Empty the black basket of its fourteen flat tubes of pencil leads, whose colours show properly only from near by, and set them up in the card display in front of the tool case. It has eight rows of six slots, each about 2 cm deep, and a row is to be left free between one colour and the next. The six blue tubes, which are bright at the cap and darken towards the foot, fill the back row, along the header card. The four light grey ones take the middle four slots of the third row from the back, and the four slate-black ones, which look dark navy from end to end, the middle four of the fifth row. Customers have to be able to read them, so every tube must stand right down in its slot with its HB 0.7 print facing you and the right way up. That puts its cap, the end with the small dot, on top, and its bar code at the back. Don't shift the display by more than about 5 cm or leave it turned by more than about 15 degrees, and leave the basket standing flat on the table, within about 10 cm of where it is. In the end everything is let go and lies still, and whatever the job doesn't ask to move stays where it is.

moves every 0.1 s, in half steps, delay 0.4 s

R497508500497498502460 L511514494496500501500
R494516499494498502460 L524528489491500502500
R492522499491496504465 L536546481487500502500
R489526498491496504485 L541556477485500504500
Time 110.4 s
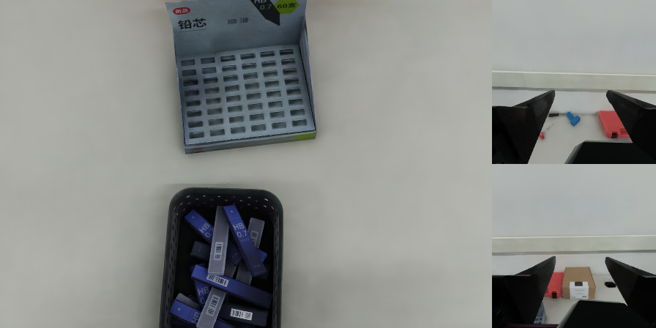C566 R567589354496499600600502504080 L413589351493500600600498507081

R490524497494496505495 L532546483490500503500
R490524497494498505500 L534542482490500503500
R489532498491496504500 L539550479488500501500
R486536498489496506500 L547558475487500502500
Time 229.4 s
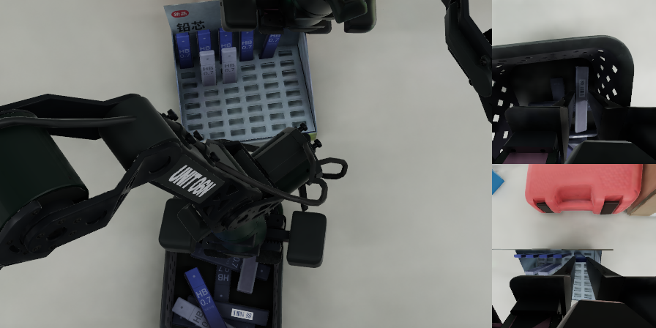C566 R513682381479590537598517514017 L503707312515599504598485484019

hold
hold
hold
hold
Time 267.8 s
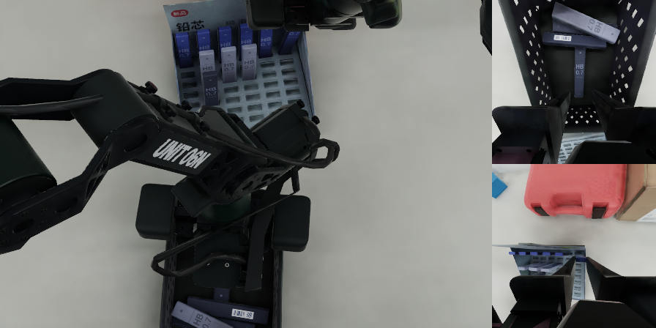C566 R519680382477588541597517517017 L494699313500600500400500509032

R504502499 L501518502
R506506498 L502514503
R507504500 L502514503
R502506499500500497490 L501512502
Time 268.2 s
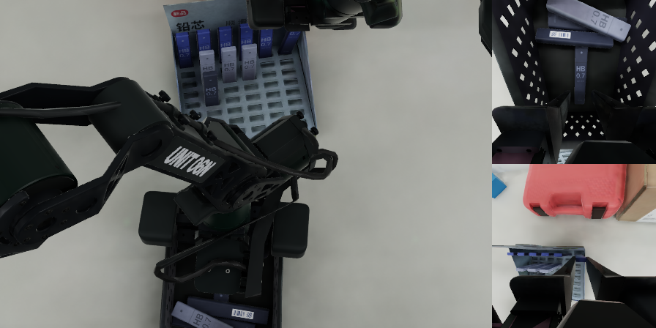C566 R520680382477588541597517517017 L494704313499600500400499509032

R496510498498500494490 L503510500
R491508502498500491490 L502504503502500499468
R491506502499500488490 L500502500502500499468
R491506502499500488490 L500500500500500500480
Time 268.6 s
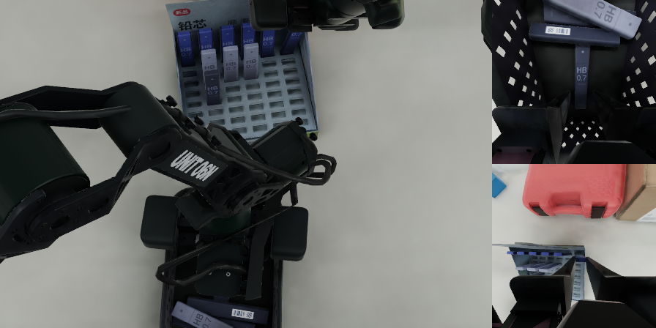C566 R520681382477588541597518517017 L494707313499600500400499509032

R490504500497502490490 L500500500500500500483
R494502499498500494490 L501498502500500500483
L500500500500500500483
hold
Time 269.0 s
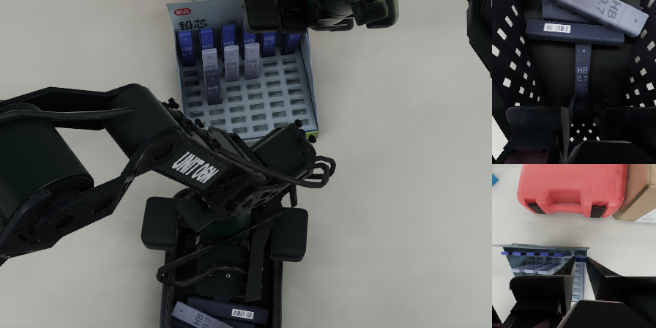C566 R519682383483590541598511517017 L494708313500600501400500509018

hold
hold
hold
hold
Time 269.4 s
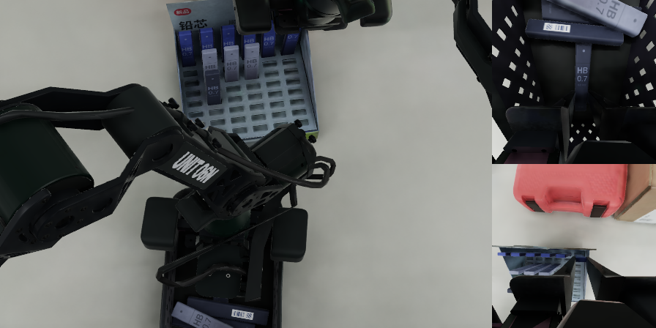C566 R518682383486591540598508516017 L494708313500600501400500509018

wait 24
R488504501498502491490 L500478500
R478508504497502482490 L500458500
R484510502499502486490 L500438500
R493512498 L502428499
R499512498 L499436498
R500508500 L497440512505488496490
R500506500 L495440524508476494490
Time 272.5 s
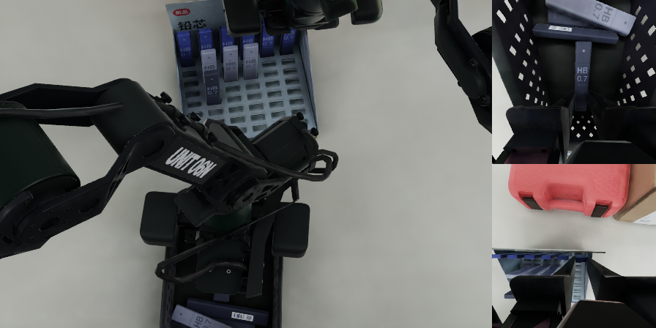C566 R516683383493592539599501516017 L494703313500600501400500509018

R499504498498500501514 L496456528511468492490
R500504500498500501507 L496474525513466490490
R501502502500500500505 L496486525513464488490
R501500502 L497486527512464486490
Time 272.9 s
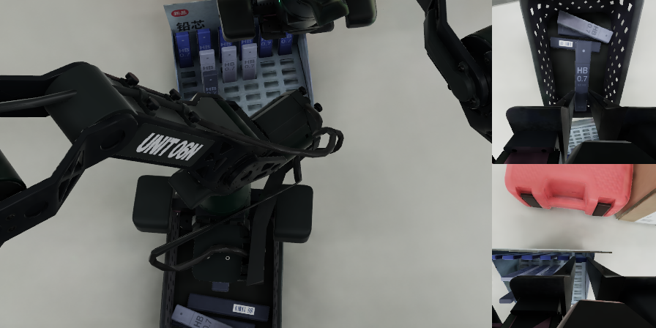C566 R515685383494592539599500516017 L494690314501600503400501504018

R502492499 L497488527514464485490
R502482496 L499488526512466486490
R501468484500502503500 L496490525511466484490
R499458476499504506500 L497490527510466483490
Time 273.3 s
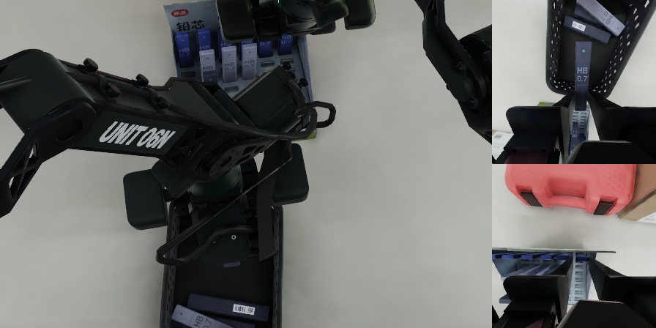C566 R515686383493592538599500517024 L493685320506599512402508481018

R498458464498512517509 L498492524511464482490
R497464455496518525509 L498492524508466481490
R496472451493522530506 L497492522508466481490
R493476450490522530500 L498492524509466478490
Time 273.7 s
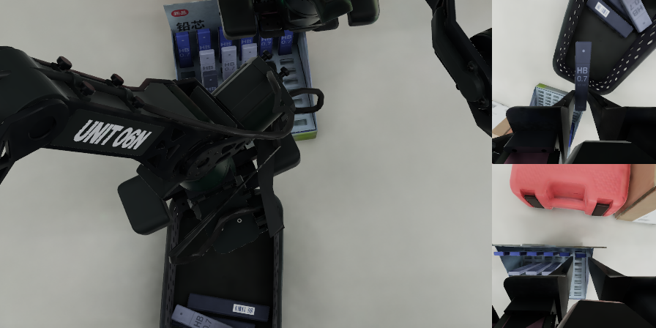C566 R516681381493592539599501516024 L493683325512597522411520459018

R493478453490522530500 L499492523509468478490
R493482453490520530500 L497494520507468480490
R492482456490520530500 L497492520508468477490
R492484456487520530500 L499492518507468475490
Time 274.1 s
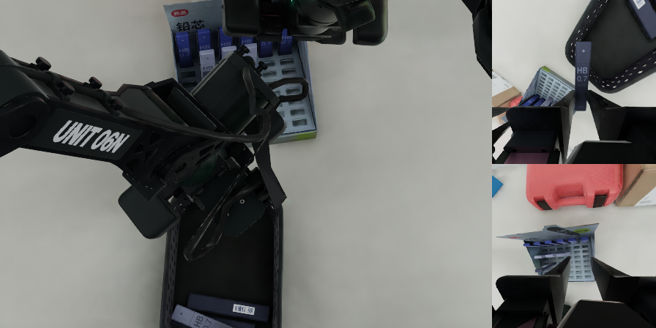C566 R515674372483591537598517503032 L492682329517593532427534441018

R493484460486520528500 L499492518507470475490
R495484464486520528500 L500490517507470475490
R495486464484520529500 L498492517505470474490
R497490465483520528500 L499494516505470474490
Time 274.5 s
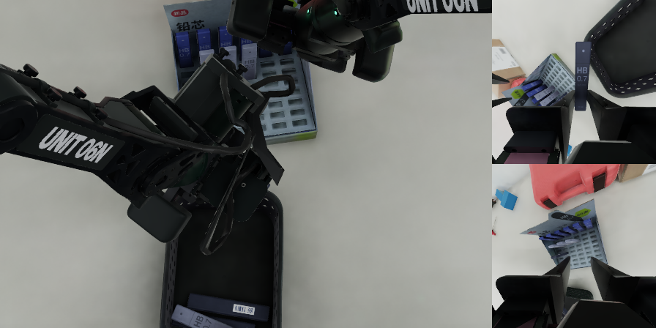C566 R513670363470589534592537487032 L492681333523588542447547429018

R496488468483518528500 L499494516504472472490
R496488471481518529500 L499496516504472472490
R496488471480518527500 L498494514503474470490
R495490474479518525500 L497496512501474472490
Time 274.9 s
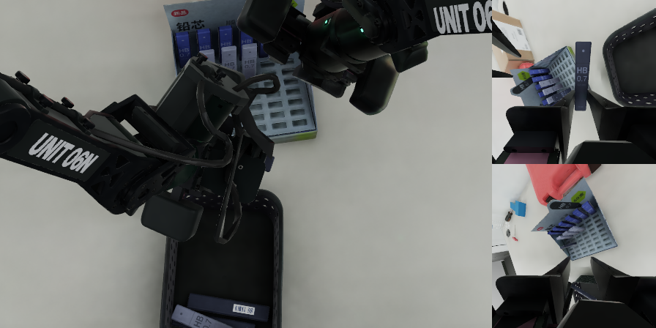C566 R512667355457585530580551470032 L491679337527582551472557423018

R497490475479518525500 L500494513503474470490
R497490480479516525500 L500496510501476472490
R499494488486510515500 L499498506501486482490
R497496490487508512500 L499498506500488483490
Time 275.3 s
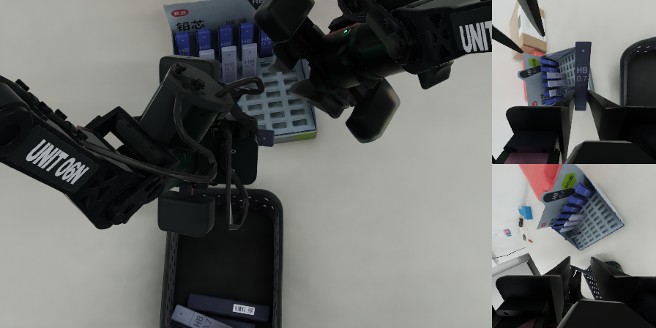C566 R511665350447580527567559455032 L491678340532575558496562422018

R497494490488508514500 L499498506501486482490
R498494487486508515500 L499498506502484479490
R500496493492504509500 L500500503500492487490
R499496496 L501498504499494488490
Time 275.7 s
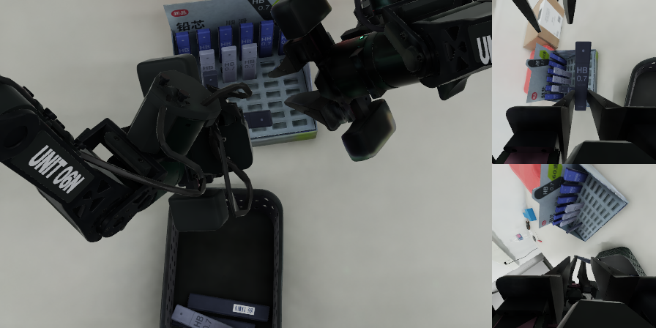C566 R510663346437574523551562440032 L491677342535568564520562424018

R500496493 L500498507499490486490
R498498491498502501500 L499496508501490484490
R499498496 L498500504500494490490
hold
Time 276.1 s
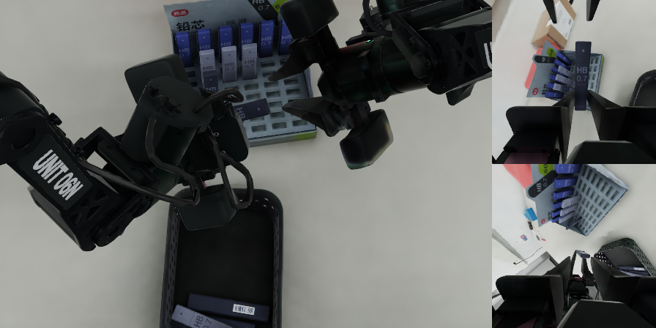C566 R510663344433571520543560433032 L491677343537563568533559427018

hold
hold
hold
R492506503499502498500
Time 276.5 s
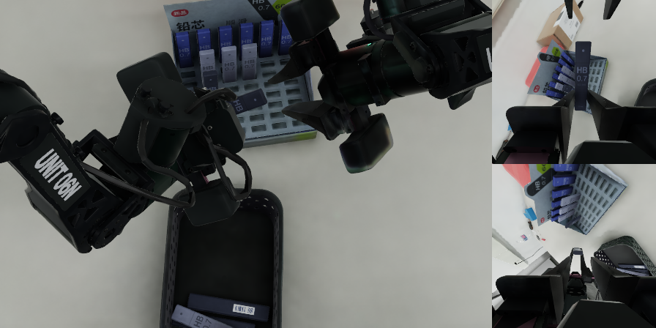C566 R510662343432571520542560432032 L491677344538560570542556429018

R483512508496504498500
R479518508495504496500
R479518508496506498500
R482516506
R487514502
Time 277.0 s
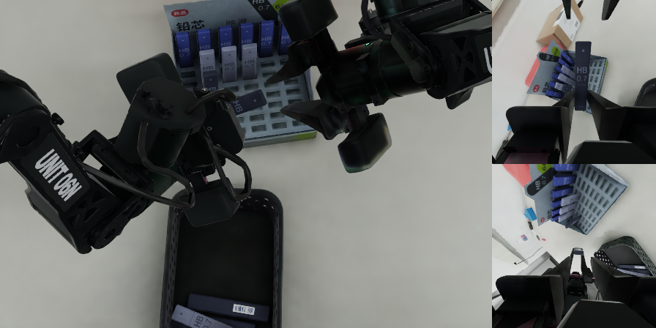C566 R509663343433571520543560432032 L491677344538560570542556429018

R492508503497500500467
R496504501497500500467
R500502500500500500480 L500498500500500500516
R500500500500500500483 L500500500500500500516
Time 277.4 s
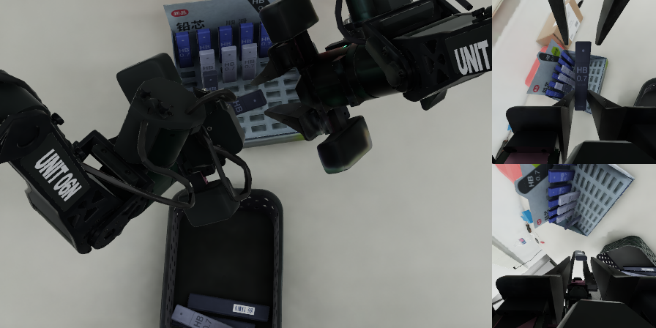C566 R505666344434572521541558430032 L491677344538560570542556429018

R500500500500500500483 L500498497500500500514
R500502500500500500483
L493490488
L486486481
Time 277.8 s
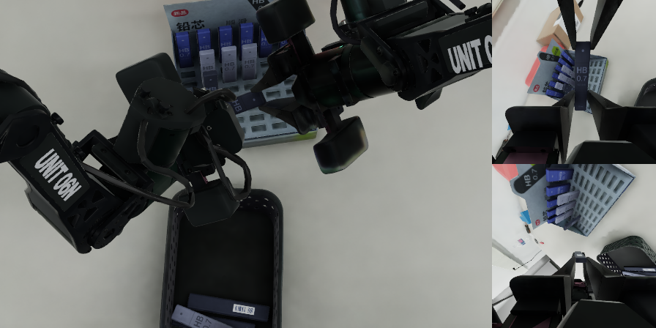C566 R504667345434573520541557429017 L490677344538560570542556429024

R501500512510492490490 L485486464495504506500
R501498522521482482490 L489490451490508513500
R501496529526476478490 L491502437486512518500
R505496531526478478490 L494510432483514520500
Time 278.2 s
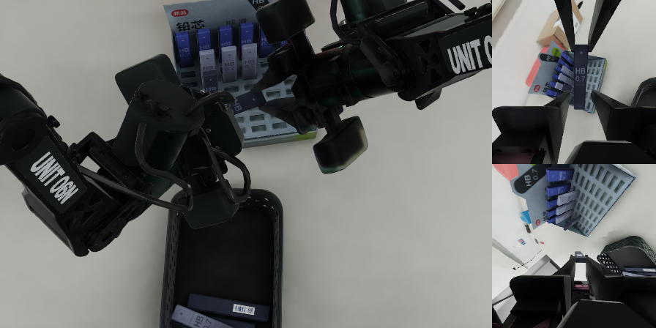C566 R504667345434573520541557429017 L490676343538560570542556429032

R501494529526476478490 L498516430481514522500
R503496528525476477490 L500516433481514522500
R503496528525476477490 L501518434483516520500
R503496528525476477490 L502518439482516519500
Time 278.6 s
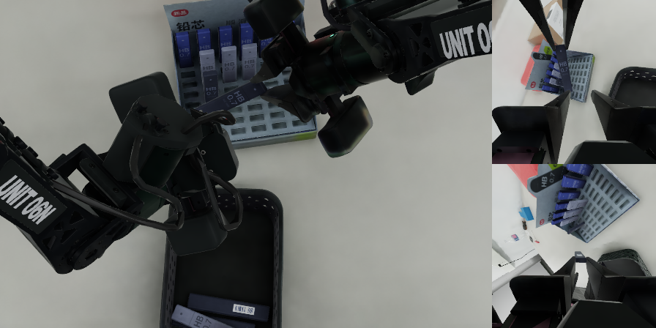C566 R505667349440577522556560443017 L488674332537568563533554422032

R502498526522474476490 L503516443482518519500
R502496526521474475490 L504516445482518519500
R503496525521474475490 L502516449482518516500
R503498525521474475490 L502516449479518515500
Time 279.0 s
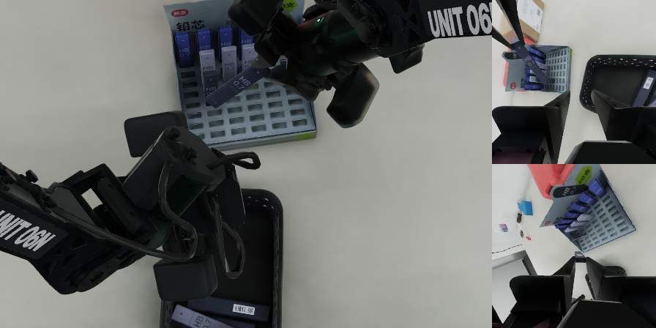C566 R505666354449582526573558464017 L488677319532581550517547413032

R501502522518472474490 L500514453479518515500
R498504521518472474490 L502512456482520516500
R499510518515472474490 L503512460481520514500
R499514516515472474490 L501512462481520514500
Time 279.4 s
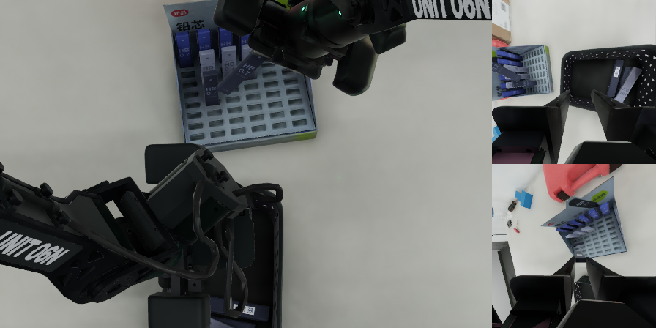C566 R506665359458586529587548486017 L489681308527590534501536407032

R496524511510482483490 L499512466478518514500
R491530512505494494490 L499512466480520513500
R493520508 L500508480486512508500
R495518504 L501508484488512507500
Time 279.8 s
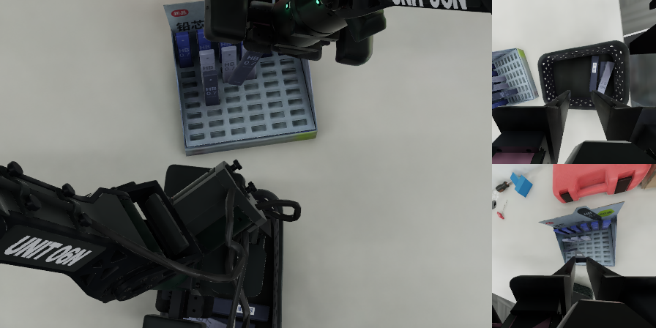C566 R506667363467589531594532509017 L490683299521596518485521404032

R494518502 L500508483486514508500
R494518502 L499508486488512507500
R494512502 L500508487488512507500
R497512502 L500508490486510505500
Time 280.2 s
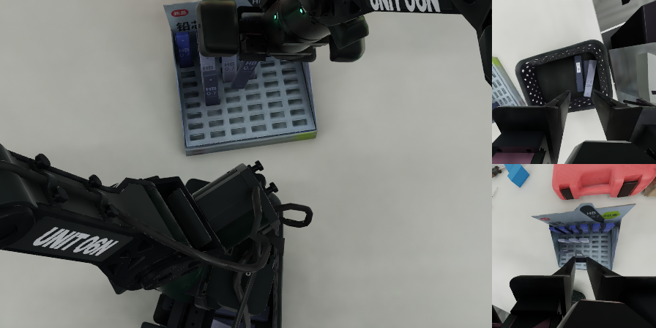C566 R505672364470590532595526515017 L490685294516599505473509404032

R497512502 L500506490486512505500
R498510501 L497504492491508504500
R498508501 L498506494492506503500
R497512500 L499510496492506503500
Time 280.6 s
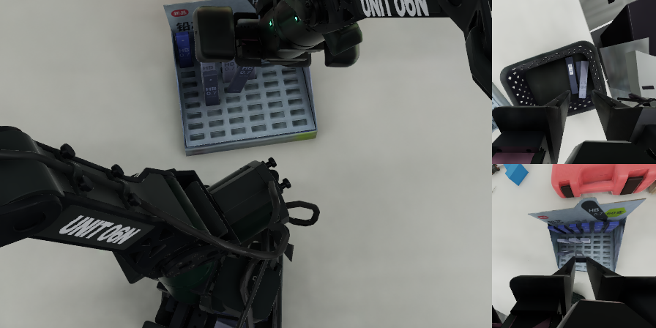C566 R504675364470590532595526516017 L490686291511599494465498406032

R497510502 L499510496492506503500
R498506501 L502506499
hold
hold
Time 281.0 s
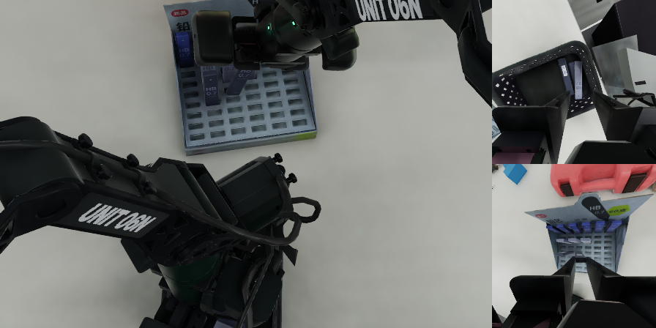C566 R503677365470590532595526516017 L490688289508599486460491409032

hold
R500502497 L497506500
R501506494503500500490 L497512500
R501510492 L497520500502498499500
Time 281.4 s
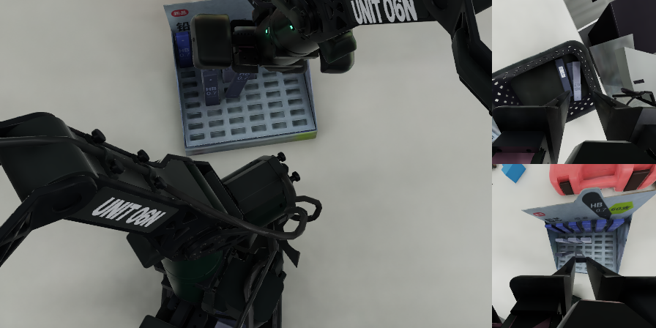C566 R503678365470590532595526516017 L490689289507598484458488410032

R500508497 L497522502
R500506500 L496526501503498498500
R500506500 L497528502
R500506500 L496532501504496499500
R500506500 L497530502503496498500
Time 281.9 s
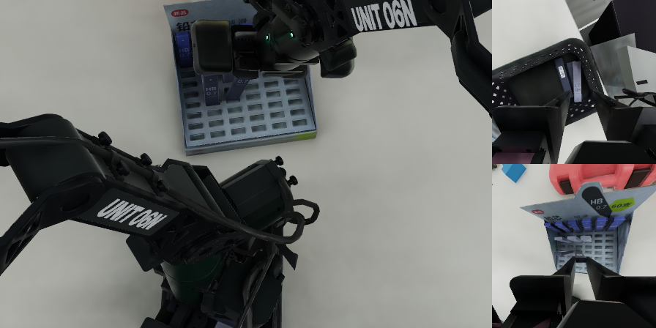C566 R503679364470589533595526516017 L489691289507598484458488410032

R502506499 L496528501503496498500
R501504502 L498526501503496498500
R501504502 L500524500
R502504503 L500522500503496498500
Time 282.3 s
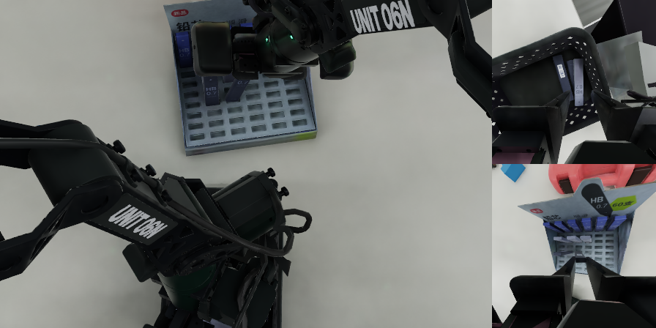C566 R503680364470589533595526516017 L489697289509599486460491409032

R506502501 L500518500
R507502500 L500518500
R506502501 L500514500
R507502500 L500512500
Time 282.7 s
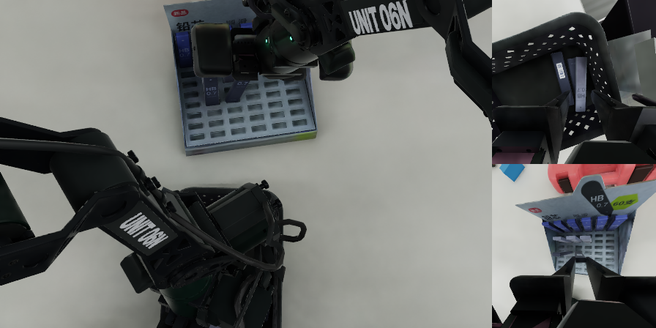C566 R503681364470589533595526516017 L488702289511599488462493408032

R500504500500500493490 L500508500
R494506499500500487490 L500508500
R492506499499500486490 L500504500500502500468
R490506497499500486490 L501502502500502500468
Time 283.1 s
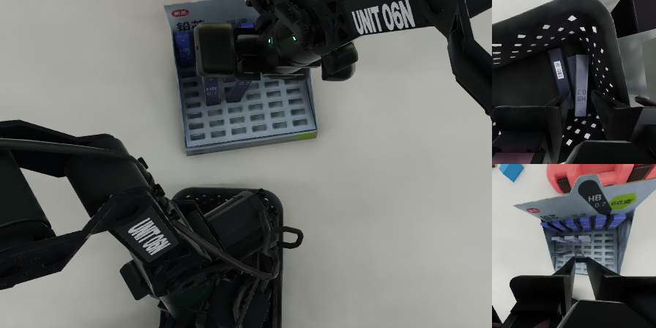C566 R504681364469589533595527516017 L488705289511599489463494407032

R490506500499502486490 L500500500500500500480
R490506500499502486490 L501500502500500500483
R493506500499502488490 L498500501501498502483
L501500502500500500483
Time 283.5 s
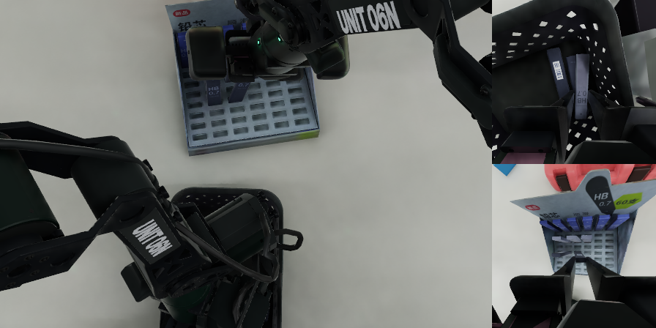C566 R503682364476591533597520516017 L488706289511599489463494407019

hold
hold
hold
hold
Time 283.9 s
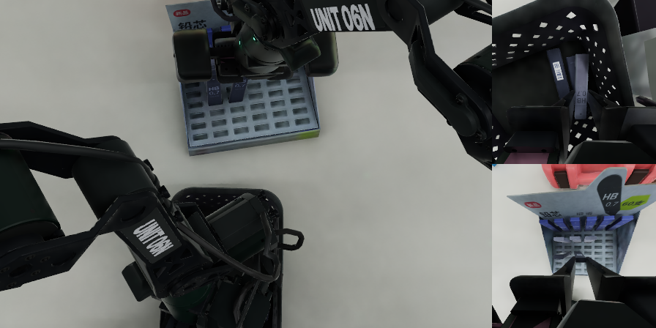C566 R501682364484593533598511515017 L488706289511599489462494408018

R489506498498500487490 L500480500
R474510499497500475490 L497458500
R477510499498500481490 L501438502
R486508498500500493490 L498430501
R494508499 L500438503
R497504502 L503444520508504507490
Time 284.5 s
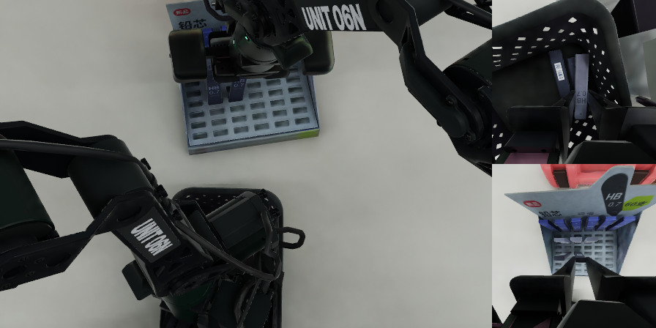C566 R500683365489594532599506515017 L489704289511599489462494408018

R497504500 L509446538513510510490
R502504499 L510458537513510508490
R500502500500500500514 L509468543517512512490
R497502500500500500507 L511474554522516519490
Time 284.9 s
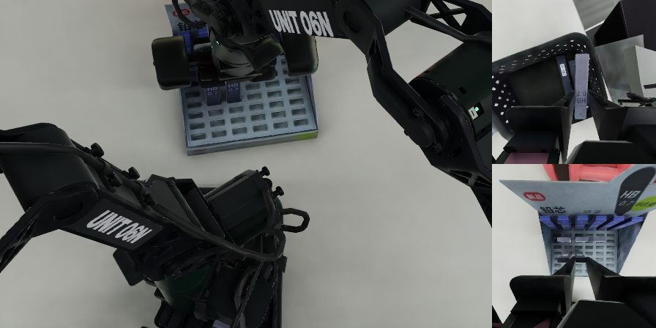C566 R497685364495595532599500515017 L489692290511599489462494408018

R500502500500500500506 L513472565525520524490
R499500498 L511476562523520525490
R499488498 L513476560525520524490
R500482497 L510478557523520525490
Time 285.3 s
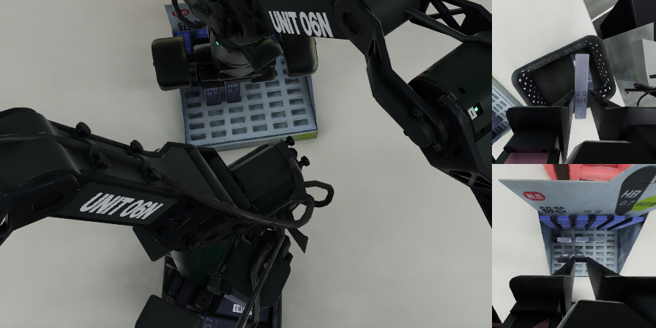C566 R497685364495595532599500515022 L491684298502600499456500410018

R501468492498498501500 L511478552522520526490
R502460486496498501500 L511480552520518527490
R504454475486490498508 L510480547520518527490
R505450469479484495508 L509480546520518530490
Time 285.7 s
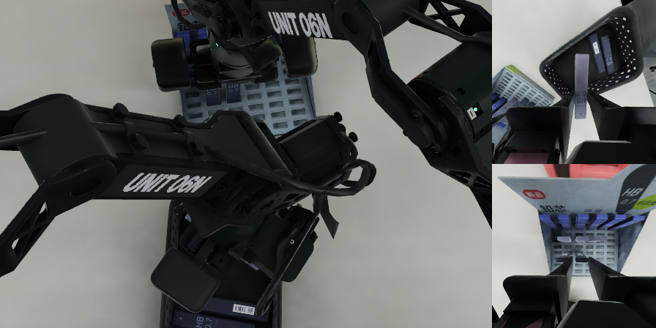C566 R497685364495595532599500515024 L493680309488598514445505417018

R507446462476480498505 L511482542520518530490
R506446458476480501500 L510482540519516528490
R507448452476480501500 L505484536517516530490
R507448455476480501500 L505484534515516531490
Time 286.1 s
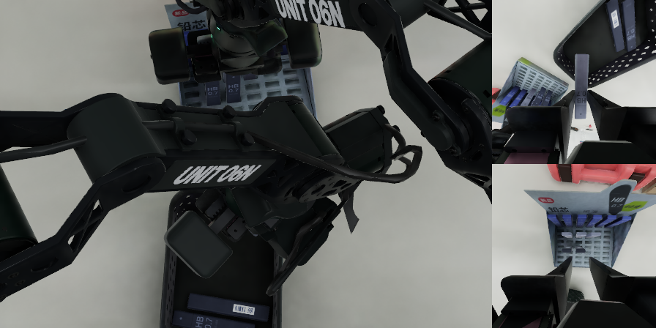C566 R498677361495596526598500519029 L495676320472590532432505427018

R504468472484488499500 L504490519510510520490
R503472478486488501500 L505492516509508518490
R505474476484486502500 L505492516511508522490
R502474476484488502500 L503492518510508520490
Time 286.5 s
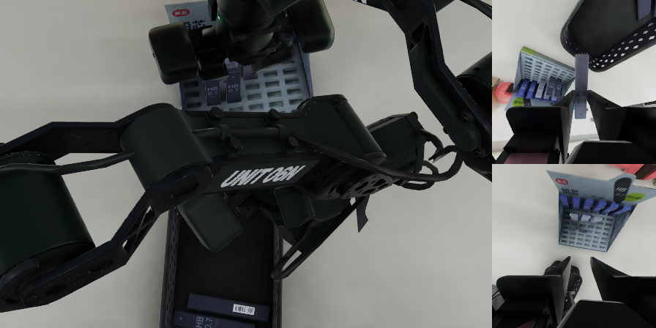C566 R499666352492599508595505531032 L497673328459578547423498436018

R503478478486488501500 L501492514510508520490
R504484482487488502500 L502494513507508520490
R502486486487490502500 L504494512506506518490
R502488489490490503500 L503494508505504514490
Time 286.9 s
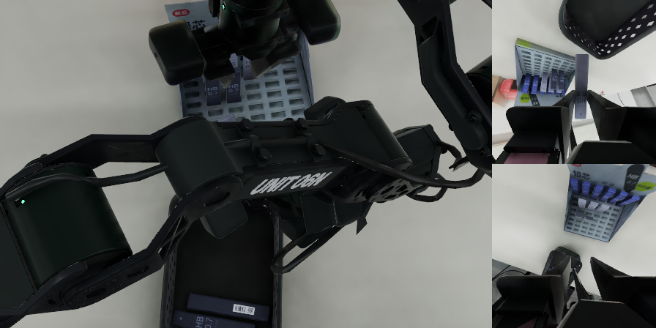C566 R499661347492600497592509538032 L497672331452569554420492440018

R501492494496496501500 L501496504503502508490
R502494493496498501500 L501498504502502506490
R501492494496496501500 L502496506502502506490
R501492492496496501500 L502496506502502506490
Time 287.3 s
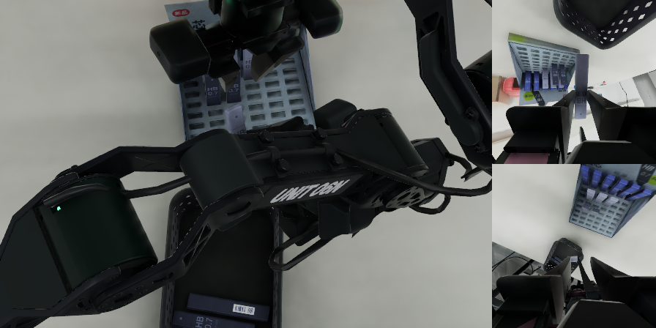C566 R500657344490599486588515545032 L498671334446559560419483444018

R502492493496496501500 L502496506504502505490
R502492493 L502496506504502505490
R500494497 L501498504
hold
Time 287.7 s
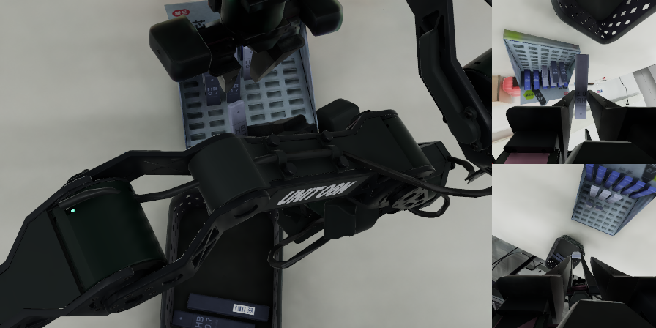C566 R500655343490598483587517546032 L498670335445556562419481445018

hold
hold
hold
hold
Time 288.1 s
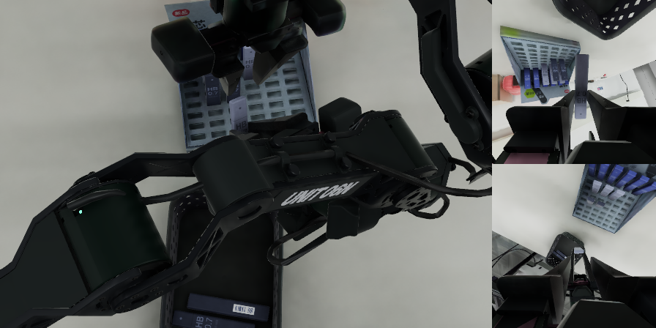C566 R500654341490598481586518547032 L498670336444553564419479445018

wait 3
R499512498499498498500
R496522495
R495530494
R495528494500498500500
R499526496
R498520497
R498512497500498500468
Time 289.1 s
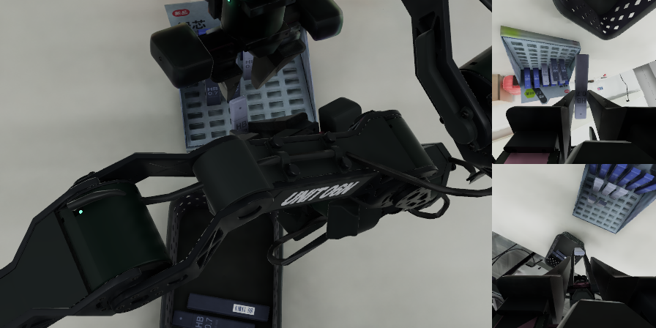C566 R500657341491598480586518548032 L498670336444553564419479445018

R499508498500500500468
R499504498500500500481 L502500499500500500516
R500500500500500500483 L500500500500500500516
R501500502500500500483 L502498499500500500514
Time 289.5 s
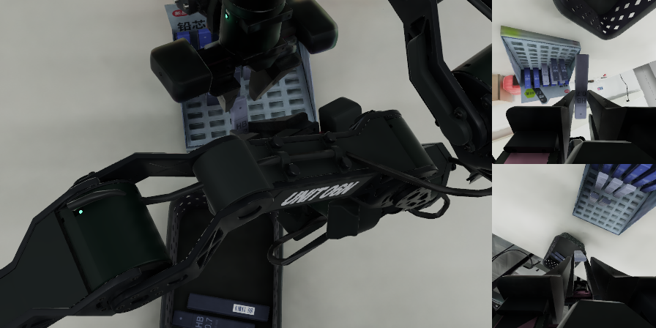C566 R499661340491598480586518548032 L498670336444553564419479445018

R503500500500500500483 L502496496
L509490488
L514486485
R506504515506504501490 L514492465494494489500
